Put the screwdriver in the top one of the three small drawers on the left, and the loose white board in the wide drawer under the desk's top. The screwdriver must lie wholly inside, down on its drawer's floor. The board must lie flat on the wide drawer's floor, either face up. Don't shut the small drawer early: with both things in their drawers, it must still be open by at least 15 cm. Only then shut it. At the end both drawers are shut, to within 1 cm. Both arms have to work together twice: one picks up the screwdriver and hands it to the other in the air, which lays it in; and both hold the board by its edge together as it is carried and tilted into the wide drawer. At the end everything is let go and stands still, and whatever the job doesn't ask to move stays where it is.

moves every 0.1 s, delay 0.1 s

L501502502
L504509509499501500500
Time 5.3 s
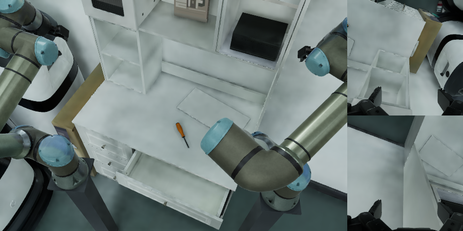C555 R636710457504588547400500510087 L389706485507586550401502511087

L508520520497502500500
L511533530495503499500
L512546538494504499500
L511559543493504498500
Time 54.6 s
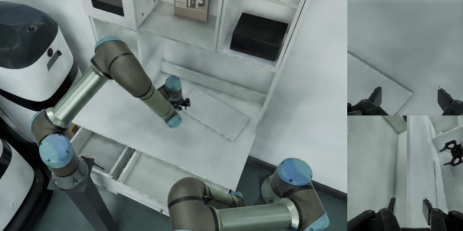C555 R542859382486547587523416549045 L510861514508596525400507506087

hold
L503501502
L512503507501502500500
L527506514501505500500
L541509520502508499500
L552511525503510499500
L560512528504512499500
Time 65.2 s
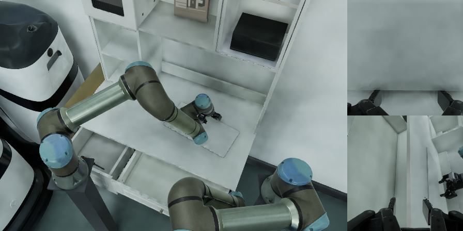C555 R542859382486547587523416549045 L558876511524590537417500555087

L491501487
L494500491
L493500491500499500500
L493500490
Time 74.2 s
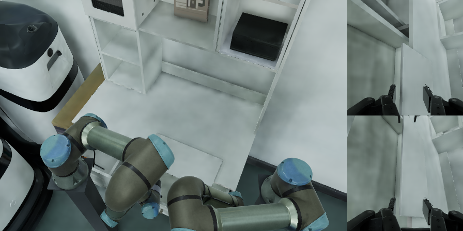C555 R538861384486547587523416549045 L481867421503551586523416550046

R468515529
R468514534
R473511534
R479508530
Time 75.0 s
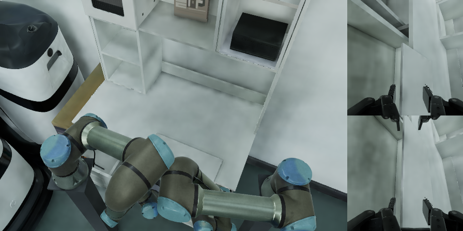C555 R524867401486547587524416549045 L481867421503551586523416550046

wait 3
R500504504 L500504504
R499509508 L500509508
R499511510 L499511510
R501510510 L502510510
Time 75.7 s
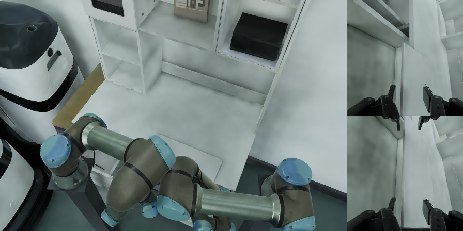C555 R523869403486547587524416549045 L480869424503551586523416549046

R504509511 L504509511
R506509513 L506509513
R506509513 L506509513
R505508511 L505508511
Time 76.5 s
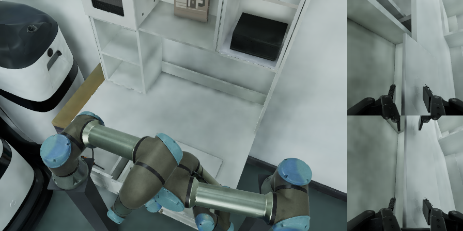C555 R527875411486547587524416549045 L484875432503551586523416549046

R502494504 L502495503
R502493504 L502493504
R501493503 L502494504
R500487502 L501487501
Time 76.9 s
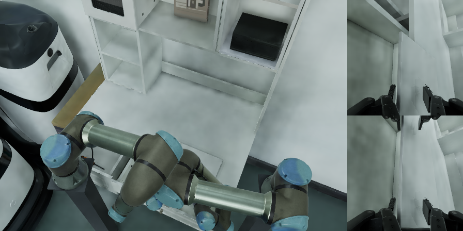C555 R528874412486547587523416549045 L484874433503551586523416549046

R500480501 L501480500
R499475501500500500491 L500475500500500500491
R499476501500500500491 L501477500500500500491
R500476502500500500485 L501477501500500500484
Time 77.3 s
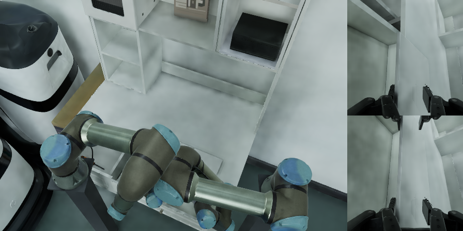C555 R527866413486547587523416549037 L484866433503551586524416549038

R501477502500500500493 L502477502500500500492
R501478504500500500486 L502478504500500500485
R501479504500500500492 L502479504500500500492
R502479506500500500486 L503479505500500500485
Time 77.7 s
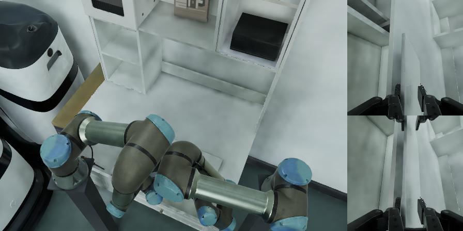C555 R528859414486547587523416549022 L485858434503551586524416549023

R503478507500500500493 L504479506500500500492
R503479509500500500485 L504480508500500500485
R503480509500500500492 L504481509500500500492
R502488506500500501485 L503488506500499500485
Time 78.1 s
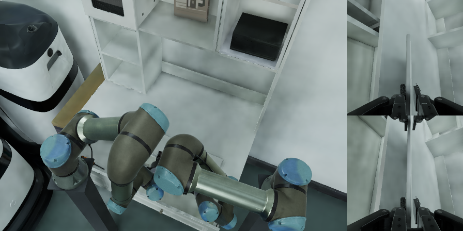C555 R529851416486547587523416549008 L486851437503551586524416549008

R501494502500500501492 L502494503500499499492
R500499500500500500492 L500500500500500499492
R500499500500500500492 L501500499500500499492
hold
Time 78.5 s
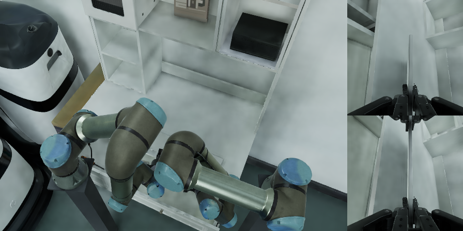C555 R530850417486547587523416549008 L487850437503551586523416549008

hold
hold
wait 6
R496488493498500501492 L497487493498500501492
R493475485497500501492 L494475485496500502492
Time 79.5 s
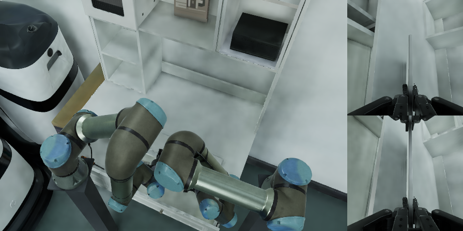C555 R529849417486548587523416550008 L486849437502551586523416549008

R492476481496500502492 L492476481496500502492
R493487483497499502492 L494487483497500501492
R494496486496500502492 L494496485497500501492
R494496485496500501492 L494495485496500501492
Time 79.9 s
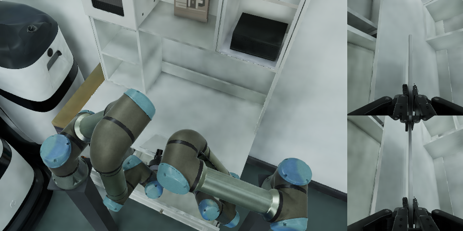C555 R527843411484551585525419553008 L484843431501555583525419553008

R494495485496500501492 L494495485496500502492
R494496486497500501492 L495495486497500502492
R494496486497500502492 L495496487497500502492
R494497486497500502492 L494497486
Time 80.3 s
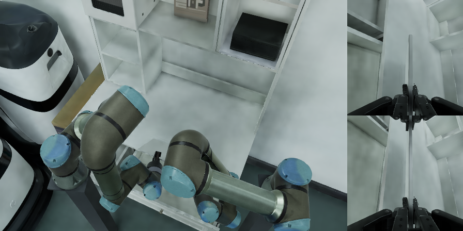C555 R524841406484555582526422557008 L481841426500559581527422557008

R494496485497500502492 L494496485497500501492
R493496484497500501492 L494496484497500501492
R493496484497500501492 L494496485496500502492
R494497486497500501492 L494497486497501501492
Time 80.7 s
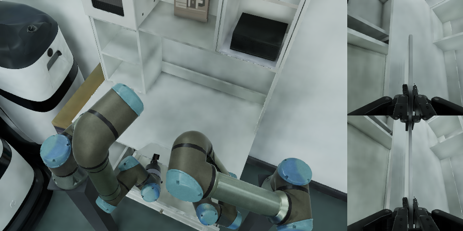C555 R522840400483557580528425560008 L479840420499562578528425560008

R494498486496500502492 L494498486497501501492
R494498485496500502492 L494498485497500501492
R494499484496500502492 L494499484496500502492
R493499484497500502492 L493499485496500502492
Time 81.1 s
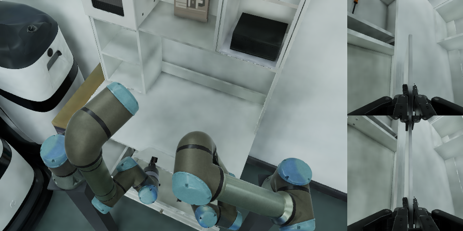C555 R520839395482560578530428563008 L477839415498565576529428563008

R494499484496500502492 L494499485496500502492
R494499486497500501492 L494499486497500502492
R496505490497500501492 L496505490
R497512494 L497512494499500501492
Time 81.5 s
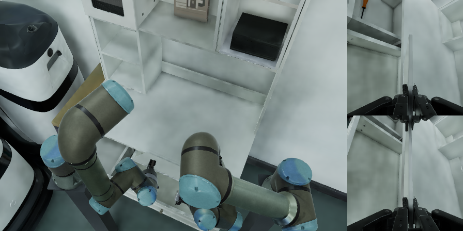C555 R518839390481563575531431566008 L475839410496568573531432566008

R499517496498500501492 L499516496
R499518496 L499517496498500501492
R499516496 L499515497
R500515500 L500515501
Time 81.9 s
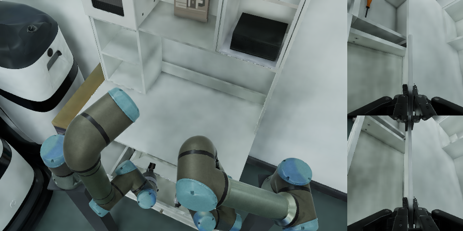C555 R517845389480564574531433567008 L474845409496570571532433567008

R501514504 L501514504
R503516506 L503515507
R503516507 L503515507501500500492
R503516507 L503515507
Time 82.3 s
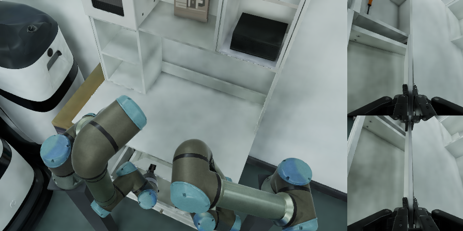C555 R518850390480564574532433567008 L475850411496570571532433567008

R503515506501500499492 L503514506
R503514506 L503514507501500499492
R504514507 L504514508
R504515509501500500492 L504514509502500499492
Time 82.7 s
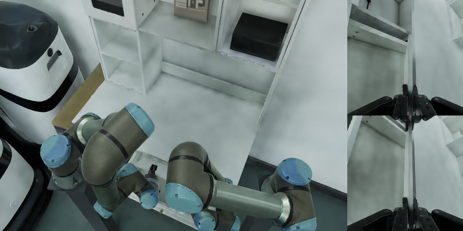C555 R519854393480563575531432566008 L476855413497569572531432566008

R504515509 L504514509
R504515509 L504514509
R503513508501500499492 L504513508501500500492
R504513508 L504512508
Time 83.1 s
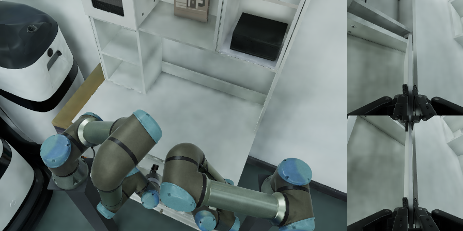C555 R520859396480563575531431565008 L477860416497568573531431566008

R504513509502500499492 L504512509502500499492
R505514510 L505513510
R504514510 L504514510
R505514510501500499492 L505513510502500499492
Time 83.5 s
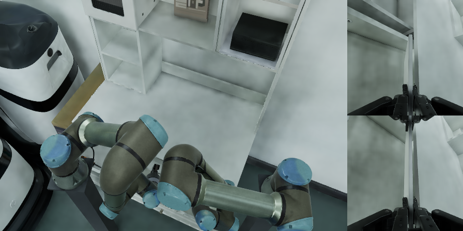C555 R522864399481562576530430564008 L479864419497567574530430564008

R504513509 L504512509
R504512509 L505512509
R504513509501500500492 L505512510
R504513510502500500492 L505513510501500500492
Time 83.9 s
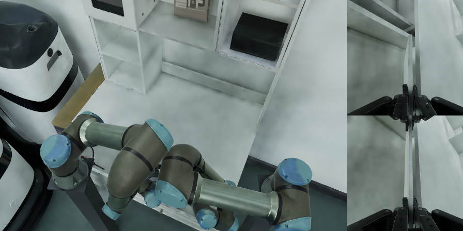C555 R523868402481561577529429564008 L480869422498566575530429563008

R504514510 L505513510502500499492
R505513510502500499492 L505513510
R504512509 L505512509
R503508505 L503507506
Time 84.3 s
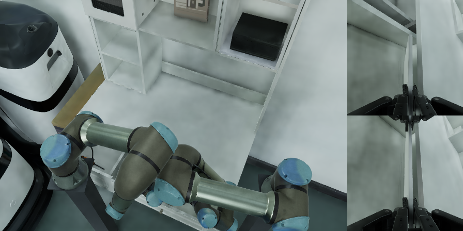C555 R525873406482559579529427562008 L482873426498565576529427562008

R501504502 L501503502
hold
hold
R501504502499500500514 L501503502500500500514
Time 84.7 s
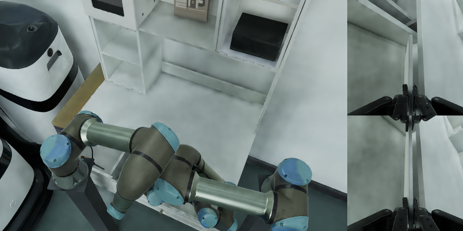C555 R525873406482559579529427562008 L482874426498565576529427562008

R502506503498500501506 L502506504499500501506
R500511501497500501516 L501510501498500501516
R499513496497500501506 L497513497498500502507
R498516493497500501518 L496515494497500501519
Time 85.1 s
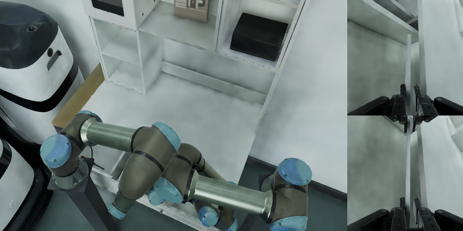C555 R525876406481561577530429564024 L483876426498566575530429564021

R499517492496500501510 L496516494497500502512
R498515494497500501509 L497514495497500502510
R499515495496500501509 L497514496496500502510
R499516495495500502509 L497515496495500502509
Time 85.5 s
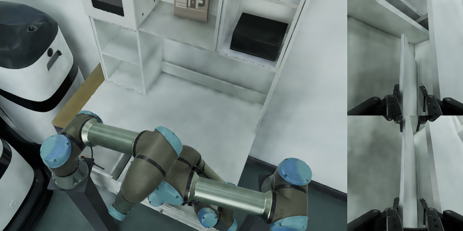C555 R524881404480563575531432566034 L482881424496569572531432566034

R500517495494500502508 L497516496495500502509
R499517496495500502508 L497517497496500503509
R499517497495500502508 L497517498496500503508
R499518497495500502508 L497517498495500503508
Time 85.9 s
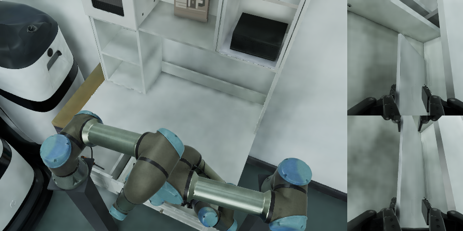C555 R523887403478567570533437571051 L481887423494573568533437570050

R500512498497501501500 L498511499497500502500
R501512498497501501508 L498511500497500502508
R501514499496500501508 L499514500497500502508
R500518498495500502507 L498518500495500502508
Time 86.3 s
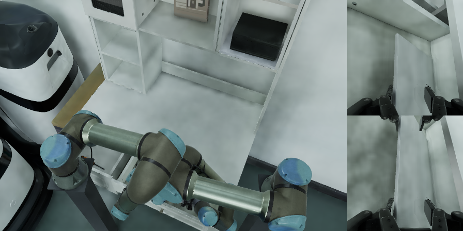C555 R523891402477570567535441573058 L481891422493576564535441573058

R501513499496500501500 L498513500497499501500
R501513499496500502500 L498512500496499502500
R501515499495500502500 L498514500495500503500
R501515499495500502500 L499514500495500503500
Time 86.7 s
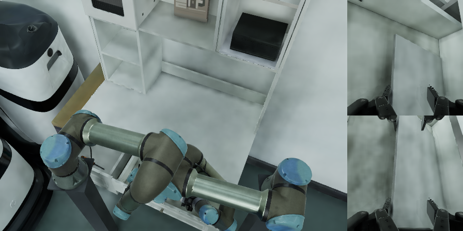C555 R523896402474573563536446576059 L481896422491579560536447577059

R501513499494500502500 L498512500495500503500
R501512499493500503500 L498511500494500503500
R500510496492500503500 L497510498492500504500
R498507493491500504500 L496507495491500504500
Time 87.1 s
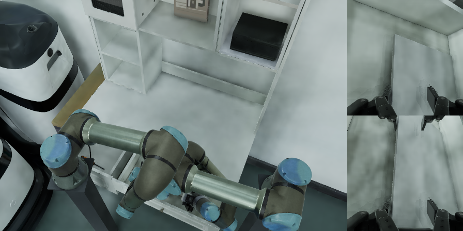C555 R523900401471577557538454580059 L480900421488583554538454580059

R498505491490500504500 L495504493490500505500
R497503492489500505500 L496503492490500504500
R500503494493500502500 L497502495493500503500
R500501498497500501500 L499501498497500501500
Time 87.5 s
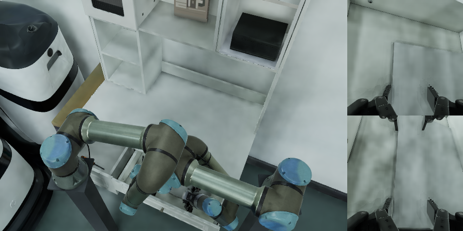C555 R522901399467581548540466585059 L479902419483588544540465585059

R501484501 L501483502
R501466503 L501466503
R497452491502501499460 L496452492502499500460
R491452480504501498460 L490451480504500499460
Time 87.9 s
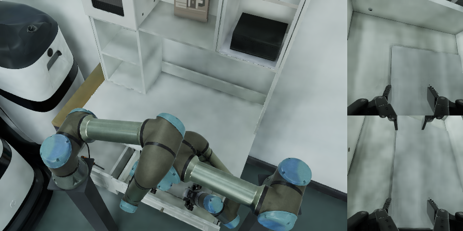C555 R522892399468581548540465585057 L479892419483588544540466585059

R491447479507500497460 L491446480507500497460
R495441490508500496460 L495441490509500496460
R498437493510500496475 L498437494510500495475
R496437490510500496484 L496437491510500496481
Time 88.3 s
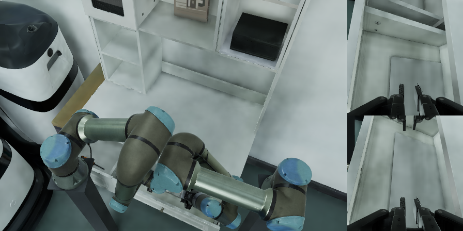C555 R519871393472578556538455581001 L476871413487584552538455581004

R497461492506500497500 L496460493507500497500
R498483497 L499483497503500499500
hold
hold
